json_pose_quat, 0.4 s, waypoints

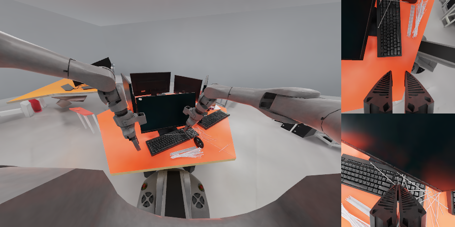R 374 -95 68, 26 26 -93, 71 -70 1, 1. L 158 223 124, 6 -13 -99, -89 -46 0, 45. Base. Camera -241 25 587, 86 0 -50, 1 -100 1
{"right": {"position": [0.374, -0.095, 0.068], "rotation": [0.070, -0.905, -0.381, -0.175], "gripper": 0.001}, "left": {"position": [0.158, 0.223, 0.124], "rotation": [0.038, 0.852, -0.518, 0.059], "gripper": 0.045}, "base": [0.000, 0.000, 0.000]}

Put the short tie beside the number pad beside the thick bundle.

{"right": {"position": [0.365, -0.097, 0.073], "rotation": [0.077, -0.906, -0.378, -0.175], "gripper": 0.000}, "left": {"position": [0.159, 0.223, 0.124], "rotation": [0.036, 0.851, -0.520, 0.058]}}
